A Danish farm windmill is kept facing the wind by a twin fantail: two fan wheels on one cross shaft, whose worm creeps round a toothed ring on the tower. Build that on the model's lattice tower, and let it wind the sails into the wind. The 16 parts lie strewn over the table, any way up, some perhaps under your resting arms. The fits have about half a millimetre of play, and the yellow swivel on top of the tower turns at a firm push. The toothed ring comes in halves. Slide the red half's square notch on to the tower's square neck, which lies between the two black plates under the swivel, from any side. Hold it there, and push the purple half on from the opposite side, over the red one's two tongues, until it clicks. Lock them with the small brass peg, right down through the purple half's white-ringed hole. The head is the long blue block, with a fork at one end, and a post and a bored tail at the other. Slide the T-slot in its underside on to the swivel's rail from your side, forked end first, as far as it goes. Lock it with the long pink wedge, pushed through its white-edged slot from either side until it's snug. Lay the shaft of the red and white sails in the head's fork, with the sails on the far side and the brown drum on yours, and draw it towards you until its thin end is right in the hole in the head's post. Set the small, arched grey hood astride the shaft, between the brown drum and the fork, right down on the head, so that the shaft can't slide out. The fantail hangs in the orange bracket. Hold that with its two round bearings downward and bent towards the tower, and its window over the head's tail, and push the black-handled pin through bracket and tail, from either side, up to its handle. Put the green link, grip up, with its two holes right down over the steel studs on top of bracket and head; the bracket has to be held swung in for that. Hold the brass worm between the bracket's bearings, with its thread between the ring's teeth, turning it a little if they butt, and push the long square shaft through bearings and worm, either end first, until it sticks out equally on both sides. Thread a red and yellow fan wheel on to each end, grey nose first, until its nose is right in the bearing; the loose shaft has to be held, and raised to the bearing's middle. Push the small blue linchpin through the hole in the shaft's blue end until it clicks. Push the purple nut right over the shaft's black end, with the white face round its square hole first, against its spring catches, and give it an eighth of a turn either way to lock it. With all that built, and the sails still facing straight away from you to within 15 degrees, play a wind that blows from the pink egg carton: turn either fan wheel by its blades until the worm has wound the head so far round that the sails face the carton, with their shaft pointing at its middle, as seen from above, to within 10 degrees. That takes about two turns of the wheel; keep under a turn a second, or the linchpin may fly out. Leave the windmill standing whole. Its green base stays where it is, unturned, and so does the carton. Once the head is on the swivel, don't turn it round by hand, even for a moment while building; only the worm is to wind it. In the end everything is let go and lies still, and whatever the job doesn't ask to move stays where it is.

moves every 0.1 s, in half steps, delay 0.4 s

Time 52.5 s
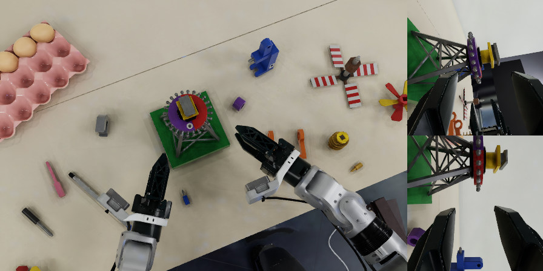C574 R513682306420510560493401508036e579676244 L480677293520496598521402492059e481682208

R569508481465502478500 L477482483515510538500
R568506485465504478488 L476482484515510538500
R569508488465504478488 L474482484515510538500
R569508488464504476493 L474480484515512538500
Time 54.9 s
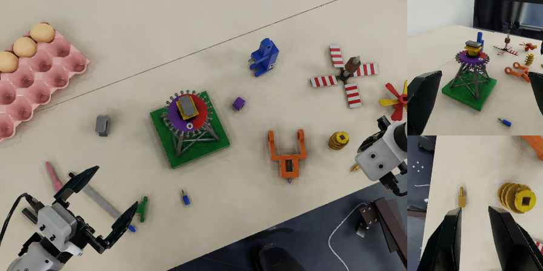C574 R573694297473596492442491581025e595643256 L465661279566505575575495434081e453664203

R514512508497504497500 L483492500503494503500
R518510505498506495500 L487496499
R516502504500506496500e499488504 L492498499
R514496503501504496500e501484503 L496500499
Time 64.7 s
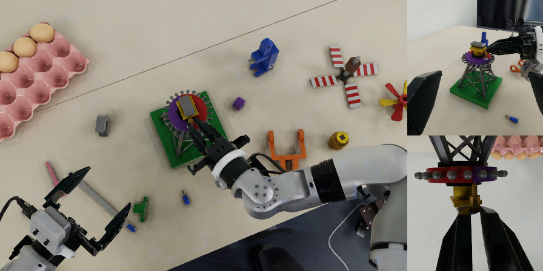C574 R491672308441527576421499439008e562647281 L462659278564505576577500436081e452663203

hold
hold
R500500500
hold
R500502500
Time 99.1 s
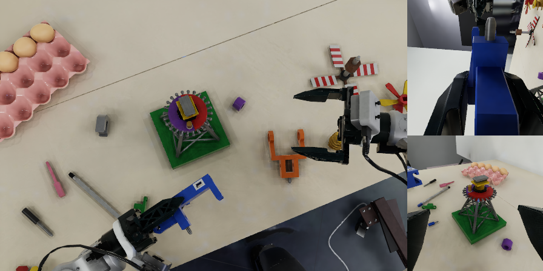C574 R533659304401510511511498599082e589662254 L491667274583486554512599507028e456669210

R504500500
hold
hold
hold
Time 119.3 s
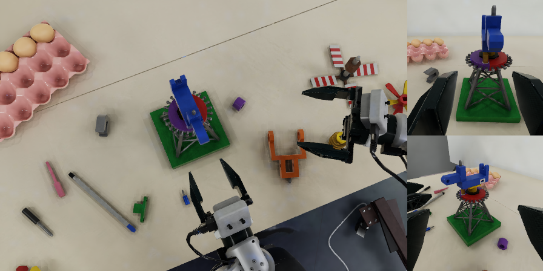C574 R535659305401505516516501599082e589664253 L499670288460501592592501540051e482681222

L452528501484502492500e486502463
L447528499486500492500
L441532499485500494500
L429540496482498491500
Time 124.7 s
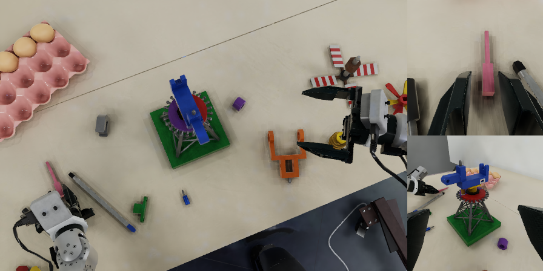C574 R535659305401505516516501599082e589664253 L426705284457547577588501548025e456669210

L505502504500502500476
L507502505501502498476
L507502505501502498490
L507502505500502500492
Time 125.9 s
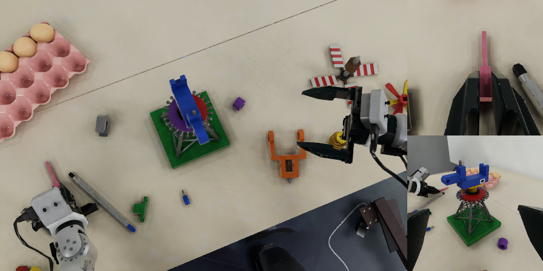C574 R535659305401505516516501599082e589664252 L426706286458547578588501547009e456669211

R468508494543504489500 L510450506499500515492
R466510493545502487500 L520464510497500529492
R464508493545502487500 L527490513495502541492
R464508493545502487500 L528500515494504545492
R464508493545502487500 L527500514496506545492
R464510493545502487500 L524496511497506546492
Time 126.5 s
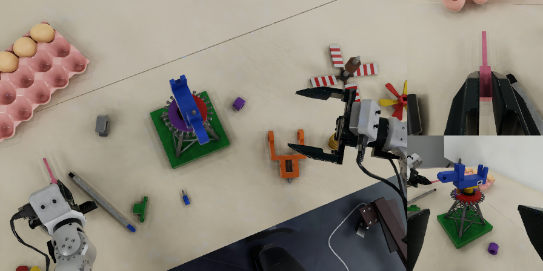C574 R532660305402506520518483597082e588666251 L427701287456546577588506547010e455668211

R463508490545502487460 L521490508497508546492
R461506489547502488460 L521484506499510547492
R460506491547502488461 L520476503500512545491
R460506491545502487479 L522472504500514545492
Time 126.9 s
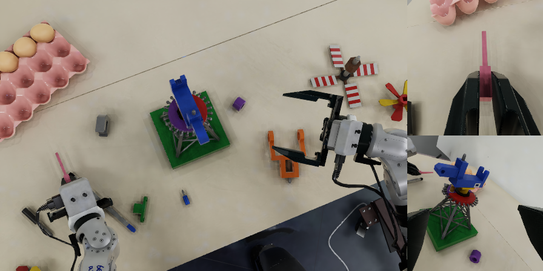C574 R526661304403508524518457589082e585669250 L433701289448537577585529543010e457670213

R461506489545502487492 L523466502501516543492
R461506489545500489500 L519462501500516545492
R461504489547500490500 L520460499503518544492
R461506489547500490500 L522462500501518543491
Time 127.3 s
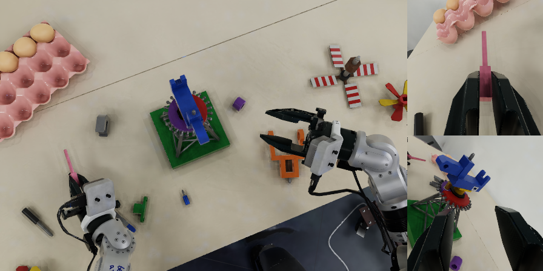C574 R520663304404508528516434573034e583672250 L436699290445524580577552537010e458671213

R461510489545502487500 L523462502503520542492
R461508489544502487500 L525464503501522541492
R461508489544502487500 L527462508502524539492
R460504487545500489500 L532462512503526537492
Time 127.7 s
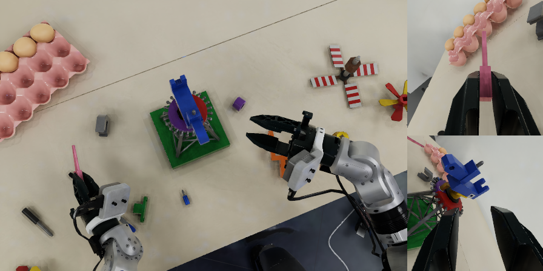C574 R515663303405505532513416552029e580674250 L440694290449511585565570530010e456670213

R458504486547500490500 L533466515504528536492
R456506487545500487500 L534470517502530535491
R450506496536500490500 L537474521502532533491
R444504502524498494500 L535478522501532530491
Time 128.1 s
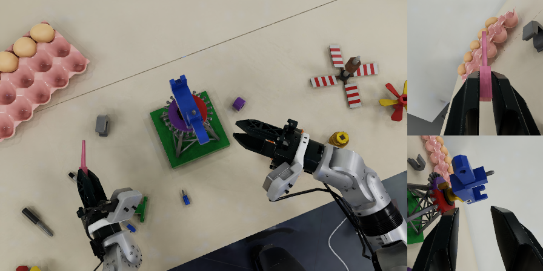C574 R509665302407504536507404528029e576676250 L444688291460499592550584522010e454667212

R459504501511498498500 L536480522501534530491
R478504496 L536480524500534528491
R491502495 L537482527500536528492
R491498495 L535484526499536525492
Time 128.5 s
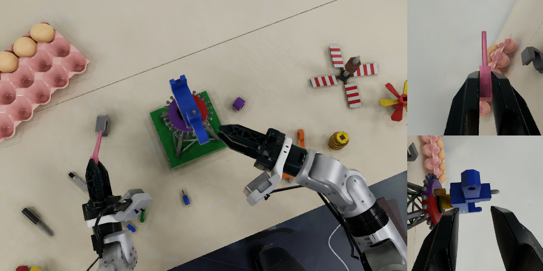C574 R502665302407500537501400504029e572677251 L450683294479492597536592516010e452664214

R492498493 L531484525499536525492
R492498493 L529484526500536523492
R495498496 L525484525498538523492
R497498497 L522484526497538520492
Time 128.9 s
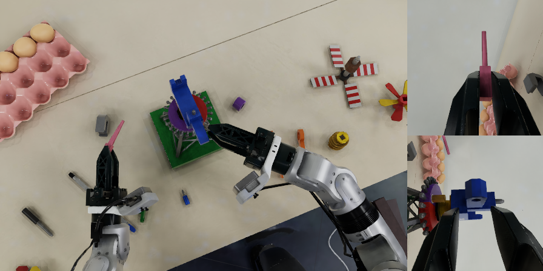C574 R499666302407500537500400500029e570678252 L457679299502489599523597510010e450661217

R496496499 L519484524495540518491
L510484523494540515492
L513486522492540510492
L510488519493534508492
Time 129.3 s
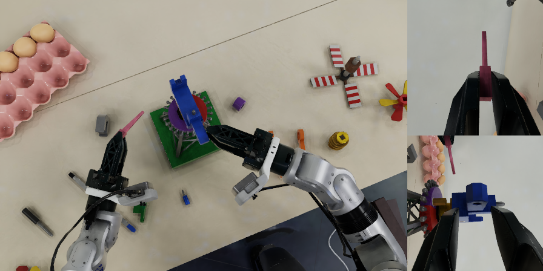C574 R498666302407500537500400500029e570678252 L463675304527491596511599506010e449657223

L506492513494524504491
L503496510495512502492
L503496508
L507490509
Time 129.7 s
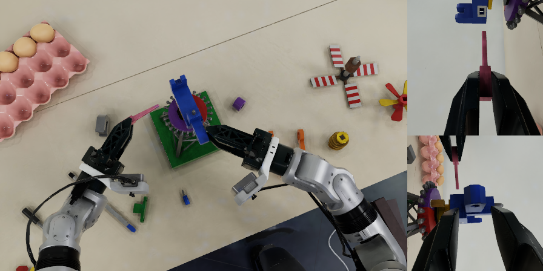C574 R498666301407500536500400500029e570678252 L468672309551497586502600502010e450653232

L510488512503500499492
L511484515
L508484514
L502484511
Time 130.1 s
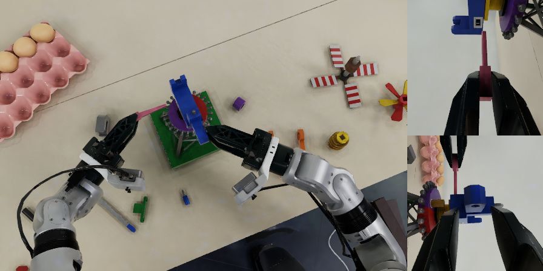C574 R498666301407500536500400500029e570678252 L470673310559502581499600498010e453652238

L501482509506498496492
L495484509504498495491
L495484507504498495492
L493486506
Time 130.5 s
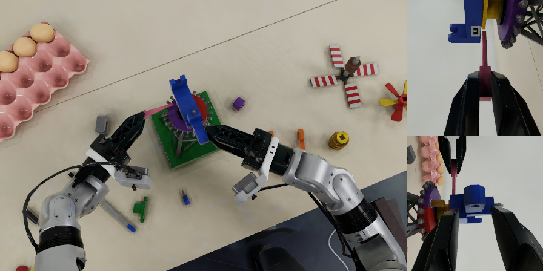C574 R498666301407500536500400500029e569678252 L473673311560503580498600497010e453652238

L494486504
L494486504
L496488505
L497490503
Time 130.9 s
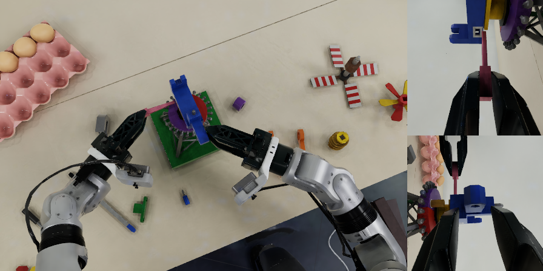C574 R498666301407500536500400500029e569678252 L473673312560502580499600498010e454652239

L495494502
L496496500
L497498501
hold
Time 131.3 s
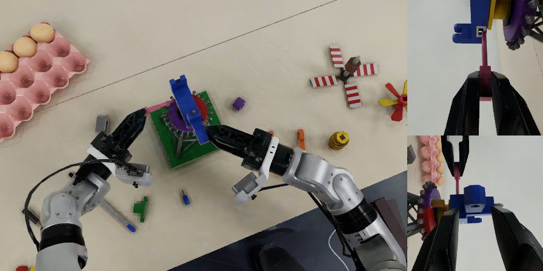C574 R498666301407500536500400500029e569678252 L473672312560501580500600499010e454652239

hold
hold
R495502502
R490502505501500498500
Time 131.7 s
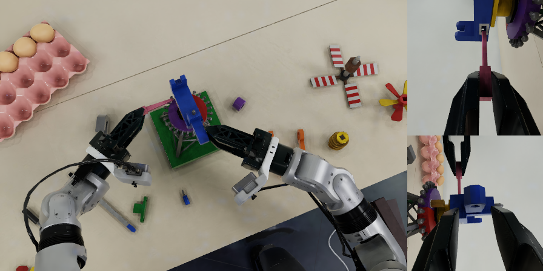C574 R498666301407500536500400500029e569678252 L472671313560500580500600499010e454652239

R485504507
R486506510
R486508510
R488508508
R492506505
R494504504
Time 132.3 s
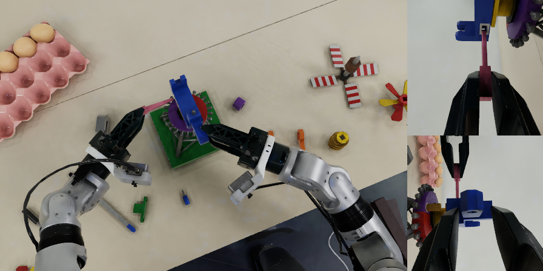C574 R496665302407499536500400499029e568678253 L472671313560500580500600499010e454652239

R494504504
R494504504
R497506503
R499504504
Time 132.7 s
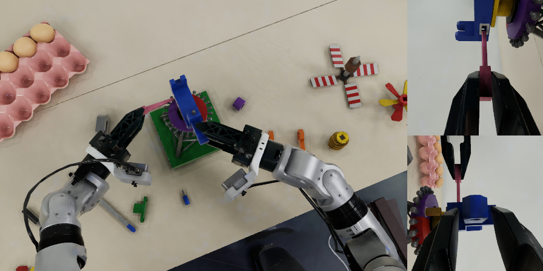C574 R494665303407500536500400499029e566678255 L472671313560500580500600499010e454652239

R499504502498500499472
R499502502498500499472
R501500503500500500484
R501500503500500500483
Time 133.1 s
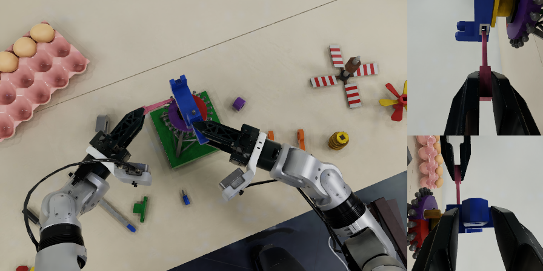C574 R493666303407500536500400499029e566678255 L472671313560500580500600499010e454652239

R500500500500500500483
hold
hold
hold
hold
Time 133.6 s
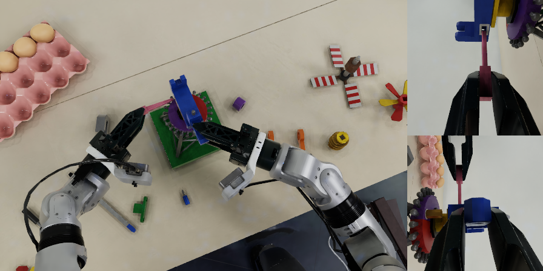C574 R493666303407501536499400500018e566678255 L472671313560500580501600499010e454652239

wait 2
L502500501
hold
L504500501
hold
L502500501502500501491
L502500501
L502502501
L502502501
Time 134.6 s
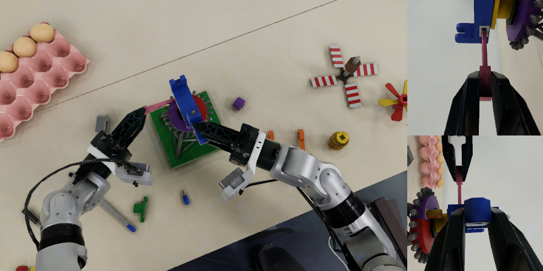C574 R493666303407501536499400500018e566678255 L473671313560501580500600499010e454652239

L504502501
L506502502
L507502503
L509500504
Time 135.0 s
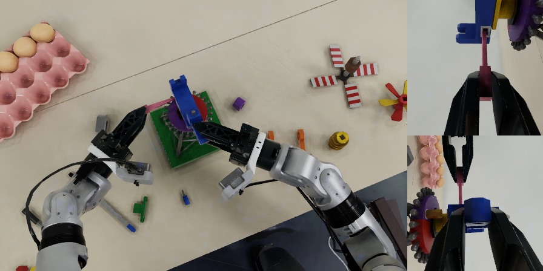C574 R493666303407501536499400500018e566678255 L473671313560500580500600500010e454652239

L508500501
hold
hold
hold
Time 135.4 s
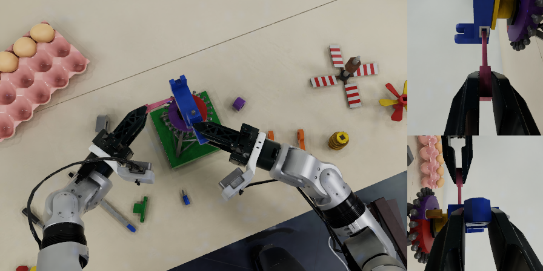C574 R493666303407501536499400500018e566678255 L474671313560500580500600500010e454652239

hold
L499500502
L503500503501498498492
L505500504
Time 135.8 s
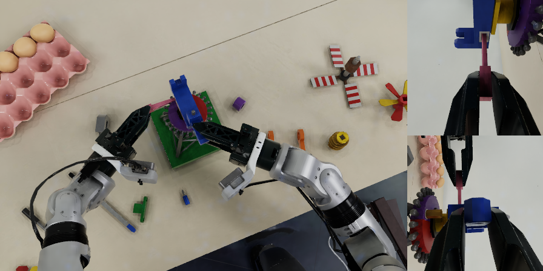C574 R493666303407501536499400500018e566678255 L475671313560500580500600500010e454652240

L509500505501502496491
L515500506
L514500508
L511498504
L517498506
L517498506
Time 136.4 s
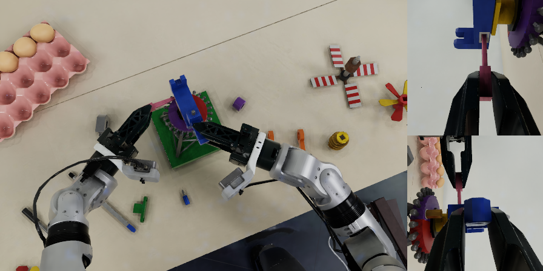C574 R493666303407501536499400500018e566678255 L476671314560499580502600500010e454652240

L515498506
L517498506
L519498507
L515498506
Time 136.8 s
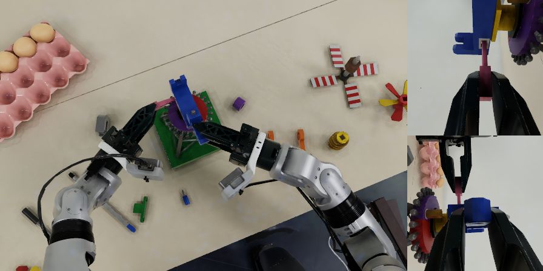C574 R493666303407501536499400500018e566678255 L478671315560499580502600500010e455653241

L515498506
L517498506
L515498506
L514498503
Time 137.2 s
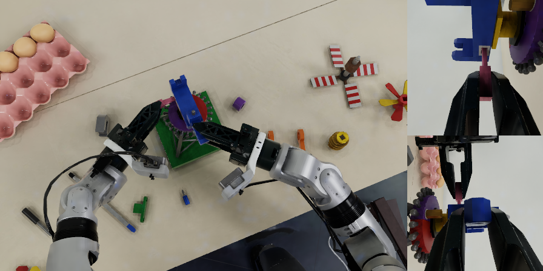C574 R493666303407501536499400500018e566678255 L480671316560499580502600500010e456653241

L515498501
L516498502500504500491
L517498500
L513498501
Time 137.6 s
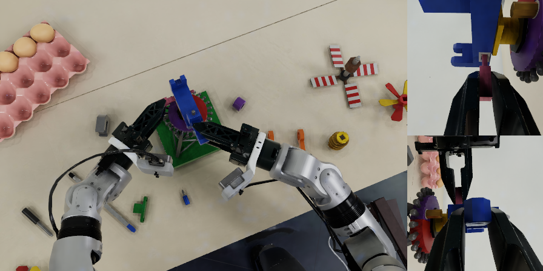C574 R493666303407501536499400500018e566678255 L481671317560499580502600500010e456653241

L513496501
L513498501
L513498501
L513498501
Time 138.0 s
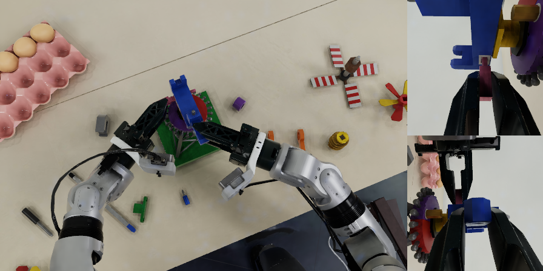C574 R493666303407501536499400500018e566678255 L482671317560499580501600500010e456654241

L513496501
L513498501
L511498500
L511498500
R502500501500500500525 L504498500
R500500500500500500525 L500500500500498500491
R500500500500500500519 L500500500500498500519
L502498501500498500519
L498500499500500500514
L496500500
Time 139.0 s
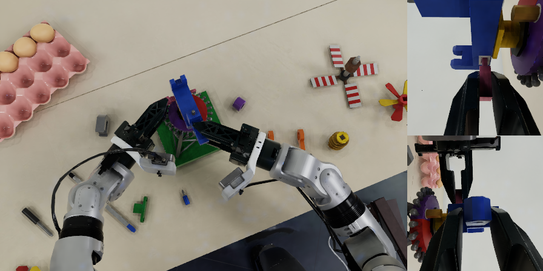C574 R493666303407501536499400500030e566678255 L482671317560499580501600500010e456654241

L494500500
L494500500
L496498500
L482500480
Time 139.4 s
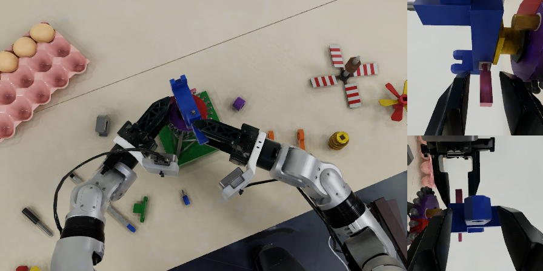C574 R493666303407501536499400500041e566678255 L483671317560499580501600500027e456654241

L466502461
R523500491 L454500448498494495500
R543500482 L449496448496490488500
R543496482 L461492462497492486500
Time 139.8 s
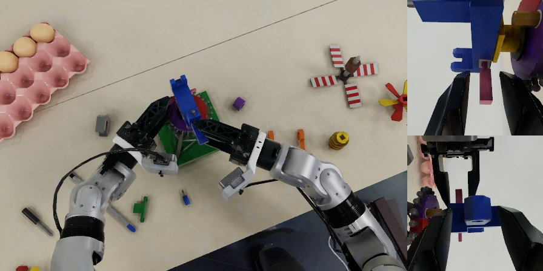C574 R493666303407501536499400500041e566678255 L483671316560499580501600500027e455654240

R550492483498500506500 L472490485496490483500
R565494482495504507500 L474492501494486483500
R578496481493506508500 L469496508490480481500
R552490488497504507500 L476498506494486487500
